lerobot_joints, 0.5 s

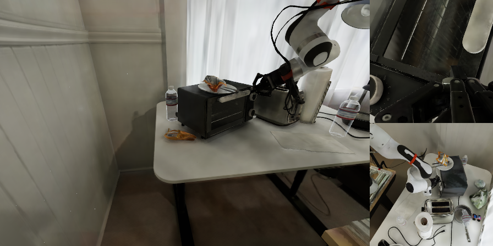R joints 27 20 -17 -123 99 138 -42, 616 228 185, 38 71 -59, 28 52 81, 1. Camera -81 684 413, 87 -17 -46, -19 -98 0
{"j1.pos": 27.1, "j2.pos": 20.1, "j3.pos": -16.6, "j4.pos": -123.0, "j5.pos": 98.8, "j6.pos": 137.7, "j7.pos": -42.2, "grip.pos": 1}

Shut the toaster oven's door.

{"j1.pos": 27.9, "j2.pos": 20.2, "j3.pos": -16.6, "j4.pos": -122.0, "j5.pos": 96.5, "j6.pos": 140.1, "j7.pos": -38.6, "grip.pos": 0}
